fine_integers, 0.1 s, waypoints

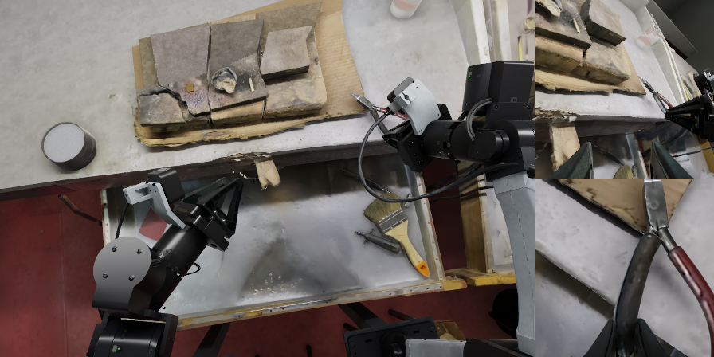R 430 -256 263, 39 28 -87, 53 -85 -3, 13. L 375 53 346, 69 -66 -30, -27 -62 74, 36. Camera 296 4 804, 17 -3 -98, -18 -98 0
42968,-25561,26341,-27780,-7860,-7014,1302,37540,5265,34578,20061,1247,10020,3648

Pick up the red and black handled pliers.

40088,-18950,31341,-27718,-7423,-8089,0,35130,3156,34578,17765,2717,6864,3617
